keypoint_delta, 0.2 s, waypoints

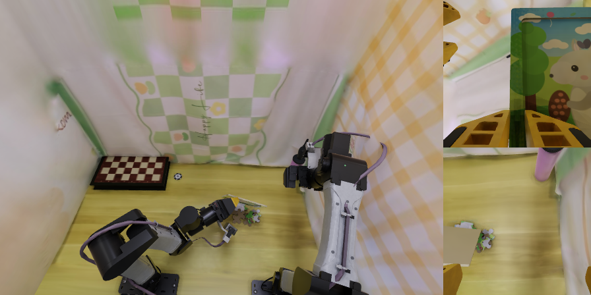R 274 575 370, 1 89 46, 100 2 -8, 94. L 54 691 359, 86 -9 50, -16 89 44, 10. Camera 881, 1 75 67, 100 -1 0

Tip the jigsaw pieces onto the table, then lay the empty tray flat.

R500500500 L502497500501484496497502505
